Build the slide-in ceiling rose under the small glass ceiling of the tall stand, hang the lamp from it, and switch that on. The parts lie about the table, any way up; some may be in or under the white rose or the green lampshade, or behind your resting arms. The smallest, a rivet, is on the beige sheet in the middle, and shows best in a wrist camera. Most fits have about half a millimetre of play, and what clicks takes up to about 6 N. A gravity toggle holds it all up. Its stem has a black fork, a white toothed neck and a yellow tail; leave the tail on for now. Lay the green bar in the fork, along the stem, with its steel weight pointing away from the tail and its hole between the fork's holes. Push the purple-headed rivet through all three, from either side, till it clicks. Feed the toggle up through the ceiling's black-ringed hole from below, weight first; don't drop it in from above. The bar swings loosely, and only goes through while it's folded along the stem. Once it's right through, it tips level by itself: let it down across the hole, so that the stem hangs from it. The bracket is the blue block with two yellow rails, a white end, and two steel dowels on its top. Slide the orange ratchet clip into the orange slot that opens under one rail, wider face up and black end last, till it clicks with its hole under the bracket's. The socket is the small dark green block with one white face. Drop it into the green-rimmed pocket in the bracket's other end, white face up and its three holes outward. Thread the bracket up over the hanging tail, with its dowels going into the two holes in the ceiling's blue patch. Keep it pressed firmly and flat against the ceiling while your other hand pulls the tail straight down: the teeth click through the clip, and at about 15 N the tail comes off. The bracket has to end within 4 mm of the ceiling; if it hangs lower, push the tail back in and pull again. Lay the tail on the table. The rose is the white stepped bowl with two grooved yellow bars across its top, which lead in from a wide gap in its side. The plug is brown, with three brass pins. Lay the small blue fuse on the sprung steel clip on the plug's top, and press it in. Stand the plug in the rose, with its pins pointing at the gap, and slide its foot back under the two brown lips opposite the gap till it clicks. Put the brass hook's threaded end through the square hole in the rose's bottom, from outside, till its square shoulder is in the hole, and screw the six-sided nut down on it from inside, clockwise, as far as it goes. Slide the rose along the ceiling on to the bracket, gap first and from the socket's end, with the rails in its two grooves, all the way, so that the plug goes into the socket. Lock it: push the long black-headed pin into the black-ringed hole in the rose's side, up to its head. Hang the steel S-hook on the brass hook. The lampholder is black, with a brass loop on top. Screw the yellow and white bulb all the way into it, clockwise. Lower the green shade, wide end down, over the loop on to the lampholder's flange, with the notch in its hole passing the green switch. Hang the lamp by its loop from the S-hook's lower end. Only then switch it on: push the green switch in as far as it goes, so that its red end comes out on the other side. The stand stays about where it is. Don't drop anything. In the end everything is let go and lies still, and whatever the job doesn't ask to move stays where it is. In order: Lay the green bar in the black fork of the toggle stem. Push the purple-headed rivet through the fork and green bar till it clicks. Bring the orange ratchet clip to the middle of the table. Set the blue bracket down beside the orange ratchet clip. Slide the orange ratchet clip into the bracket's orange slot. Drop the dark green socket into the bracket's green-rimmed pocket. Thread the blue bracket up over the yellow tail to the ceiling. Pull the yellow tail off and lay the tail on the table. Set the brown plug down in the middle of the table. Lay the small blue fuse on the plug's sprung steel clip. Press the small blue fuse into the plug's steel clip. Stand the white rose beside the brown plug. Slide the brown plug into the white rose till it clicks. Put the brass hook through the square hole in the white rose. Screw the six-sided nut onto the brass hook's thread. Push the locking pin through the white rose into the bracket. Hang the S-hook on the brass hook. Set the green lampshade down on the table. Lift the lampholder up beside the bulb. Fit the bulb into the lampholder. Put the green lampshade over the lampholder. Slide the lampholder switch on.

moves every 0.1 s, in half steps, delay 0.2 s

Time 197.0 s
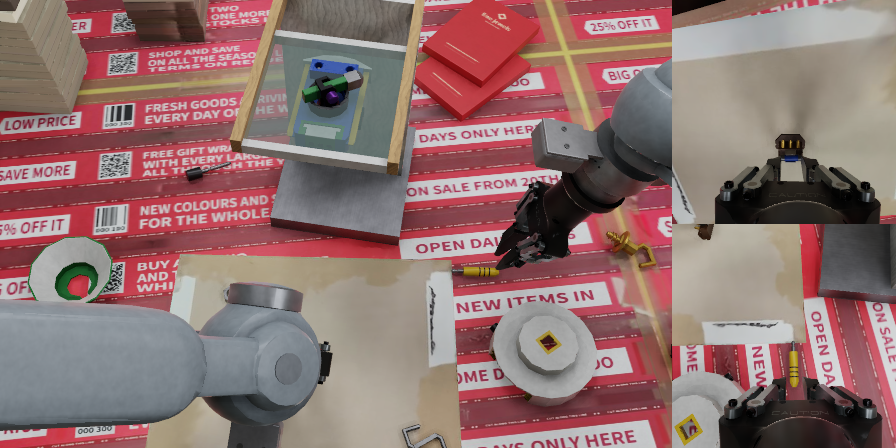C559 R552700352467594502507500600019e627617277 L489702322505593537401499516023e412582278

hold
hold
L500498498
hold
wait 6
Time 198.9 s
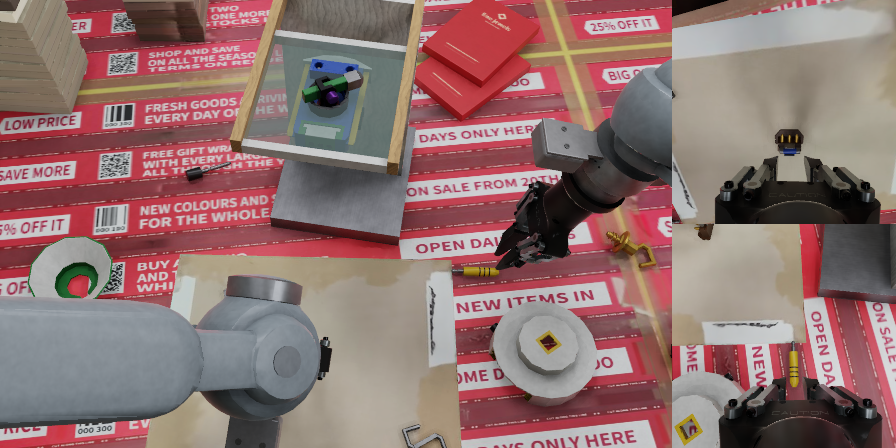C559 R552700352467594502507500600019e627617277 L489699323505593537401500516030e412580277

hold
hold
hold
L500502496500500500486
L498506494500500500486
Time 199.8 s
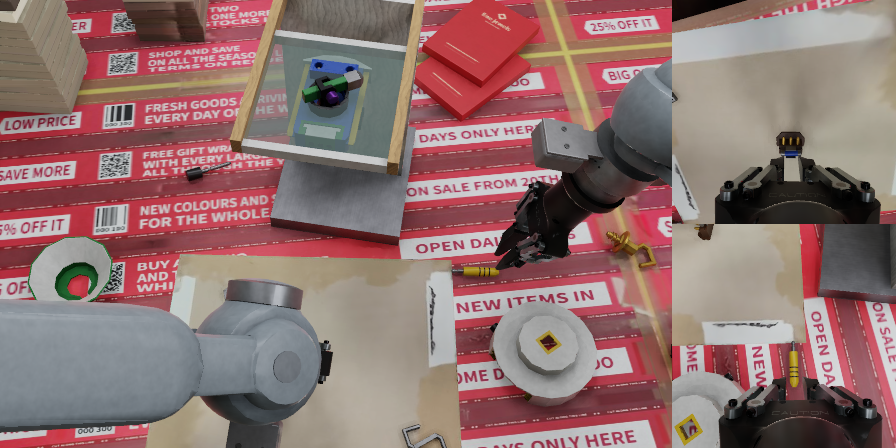C559 R552700352467594502507500600019e627617277 L489700321506593537401500516016e412580277

L500510498
L498508498
L496506498498500500500
L496508494
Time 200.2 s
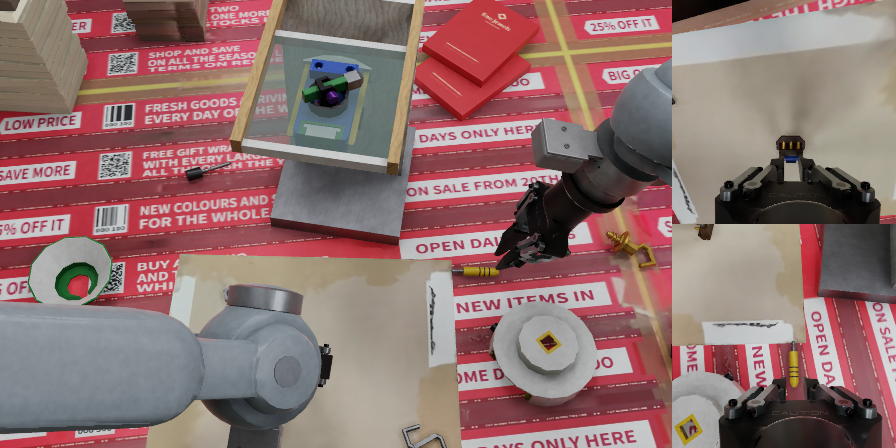C559 R552700352467594502507500600019e627617277 L489701321506593537401500516016e412581278

L496506496
L498506498
L498504498
hold
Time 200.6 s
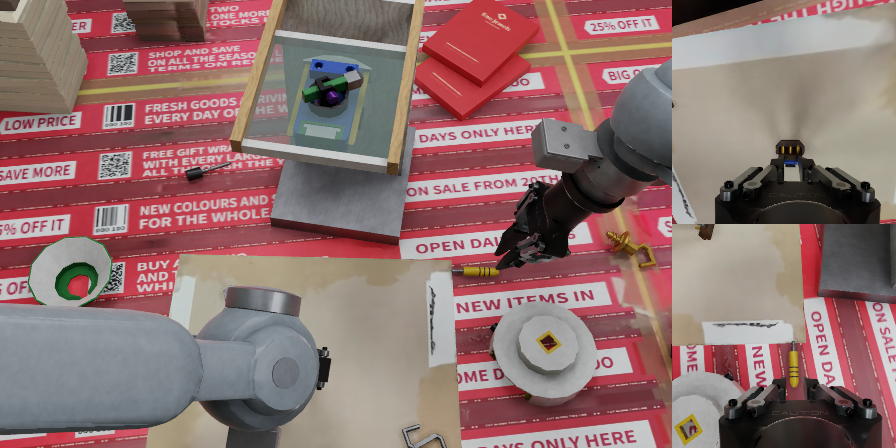C559 R552700352467594502507500600019e627617277 L489702320506593536401500516016e412581278

L500500504
L501496508
L501492508
L503488508502500500500
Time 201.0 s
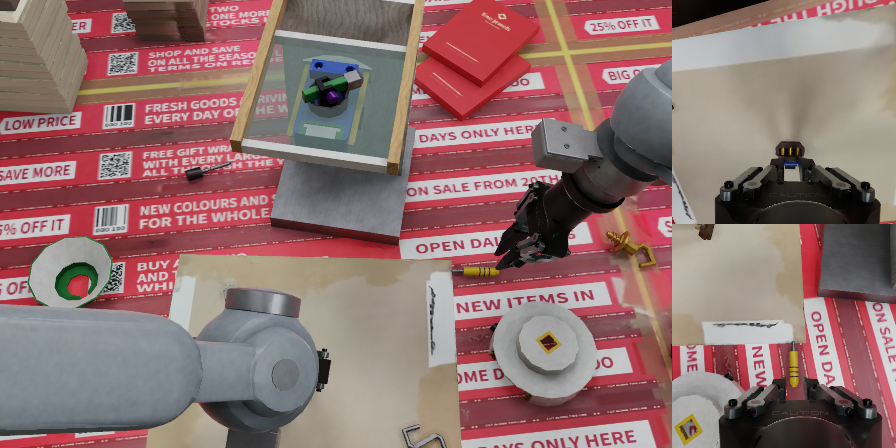C559 R552700352467594502507500600019e627617277 L489702320505593536401500516016e412581278

L502492506
L502496504
hold
hold
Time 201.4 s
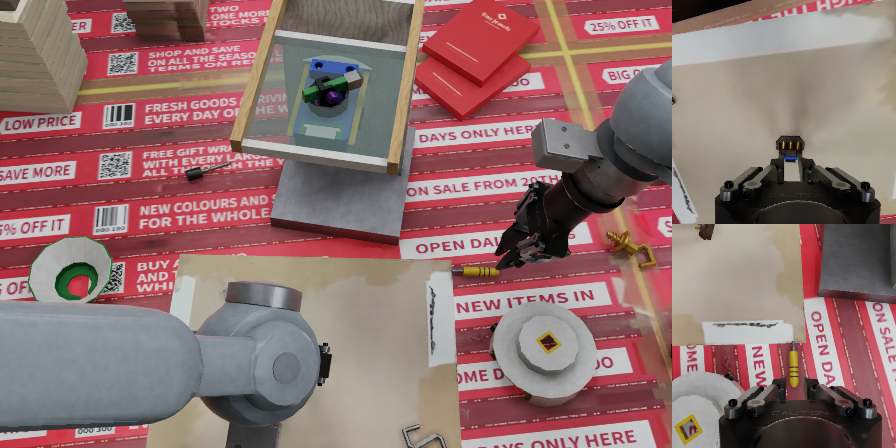C559 R552700352467594502507500600019e627617277 L489701321505593536401500516016e412581277

hold
L500488502502500500520
L500476502502500500520
L500478500500500500514
L500486500
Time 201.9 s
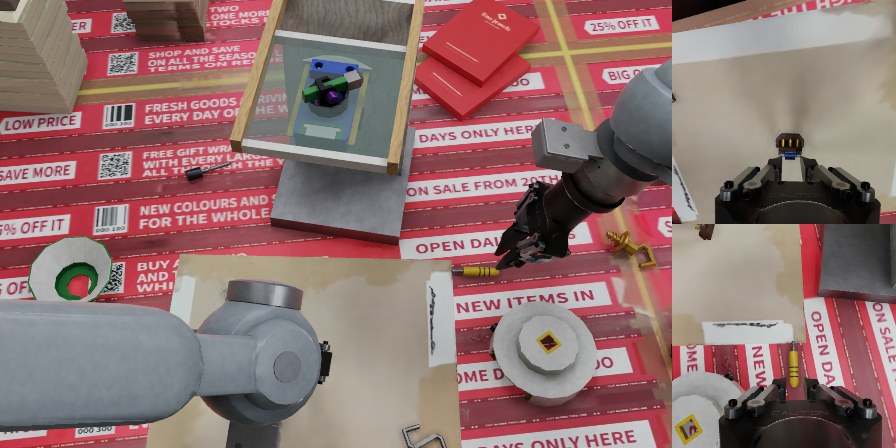C559 R552700352467594502507500600019e627617277 L489699322505593537401499516026e412580277

L500494500
hold
hold
hold
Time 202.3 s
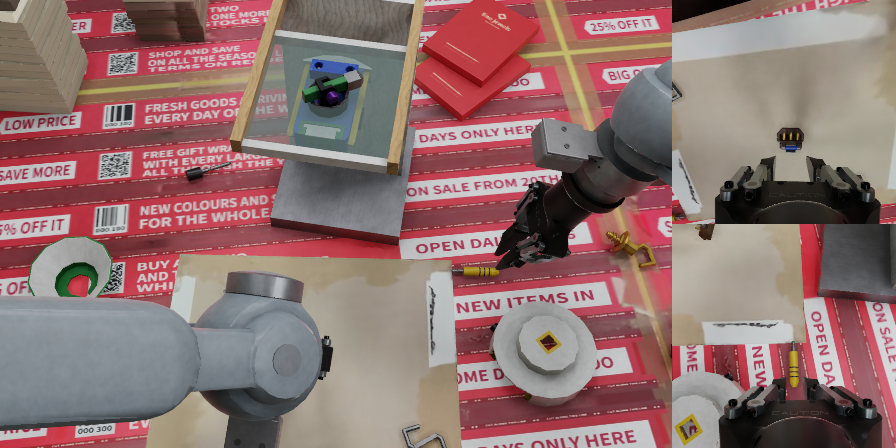C559 R552700352467594502507500600019e627617277 L489697322505593537401499516035e413578277

L500506496503500514500
L502512494506500528500
L512516493506502534500
L508516495506502534500
L508516501504502524500
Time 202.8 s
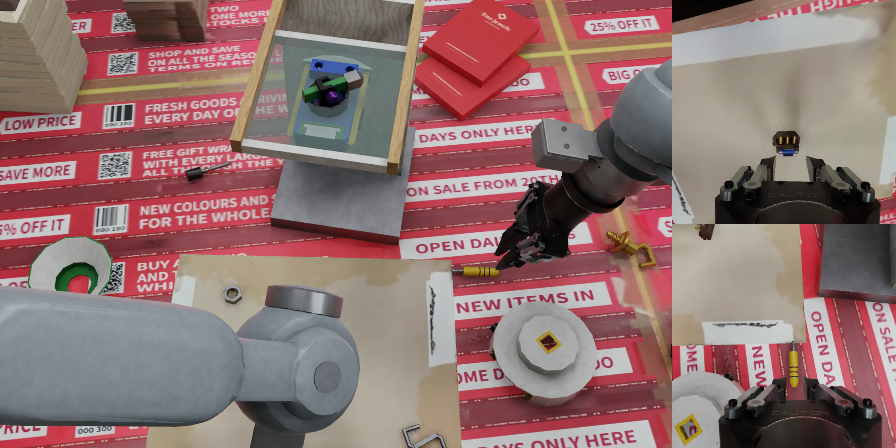C559 R552700352467594502507500600019e627617277 L489698320490591540403482515035e423578282

L504518502503500514500e530534526
L495520508502498506500e499540516
L499522508
L497512512
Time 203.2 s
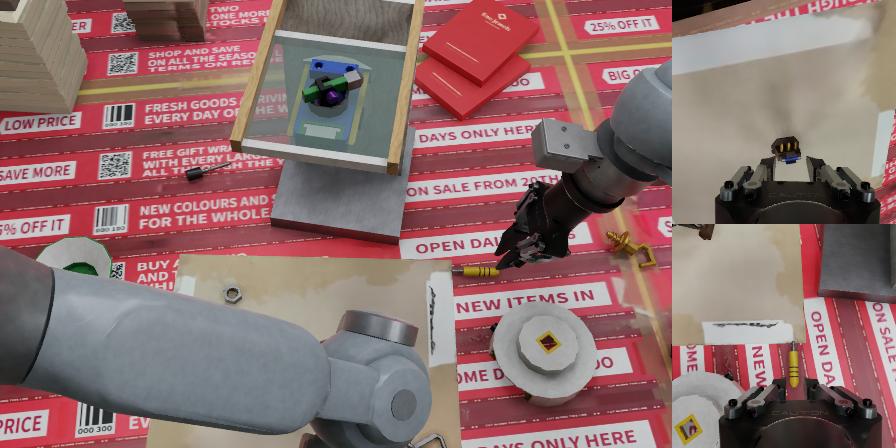C559 R552700352467594502507500600019e627617277 L490702320478588542406470515035e434580288

L498510506
L498506502
L498504500e492512501
L500504500e492512501
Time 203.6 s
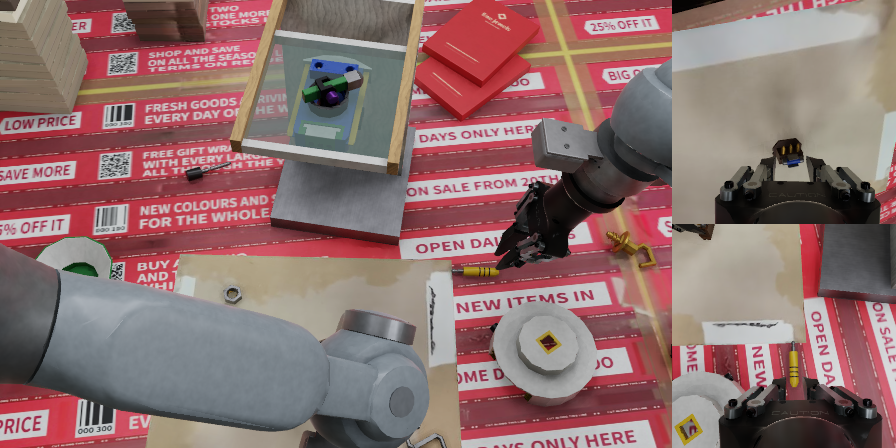C559 R552700352467594502507500600019e627617277 L489704322478588542406470515035e433583289

hold
hold
L502500502500502500495
L502500502500502500495
